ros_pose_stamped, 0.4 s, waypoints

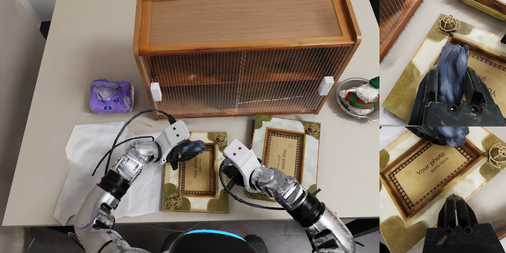R 287 -8 39, 36 61 -70, 86 -52 -1, 0. L 337 82 46, 38 -70 -61, -87 -48 1, 29. Camera 2 5 860, 44 10 -89, 11 -99 -6
right_pose: {position: {x: 0.2867, y: -0.0078, z: 0.0389}, orientation: {x: -0.804, y: -0.452, z: -0.334, w: 0.192}}
right_gripper: {position: 0.0000}
left_pose: {position: {x: 0.3372, y: 0.0816, z: 0.0457}, orientation: {x: 0.774, y: -0.453, z: 0.379, w: 0.229}}
left_gripper: {position: 0.0286}

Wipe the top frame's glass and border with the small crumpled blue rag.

right_pose: {position: {x: 0.2838, y: -0.0097, z: 0.0320}, orientation: {x: -0.809, y: -0.452, z: -0.323, w: 0.192}}
left_pose: {position: {x: 0.3403, y: 0.0752, z: 0.0371}, orientation: {x: 0.770, y: -0.458, z: 0.380, w: 0.232}}
left_gripper: {position: 0.0000}
